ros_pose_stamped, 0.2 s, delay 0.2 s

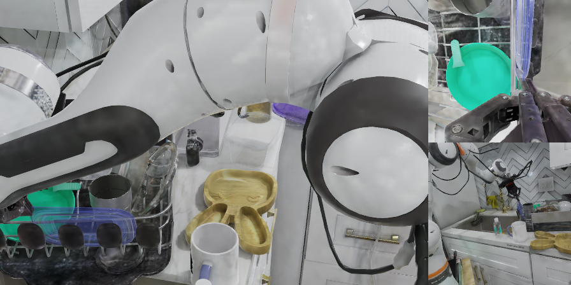R 607 233 178, 25 -31 -91, -71 58 -40, 2. Camera -69 412 689, 66 -53 -53, -63 -78 0
pose: {position: {x: 0.6071, y: 0.2327, z: 0.1779}, orientation: {x: -0.412, y: 0.888, z: -0.200, w: 0.050}}
gripper: {position: 0.0022}

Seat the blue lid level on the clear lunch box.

pose: {position: {x: 0.5968, y: 0.2387, z: 0.2047}, orientation: {x: -0.411, y: 0.888, z: -0.199, w: 0.051}}
gripper: {position: 0.0000}
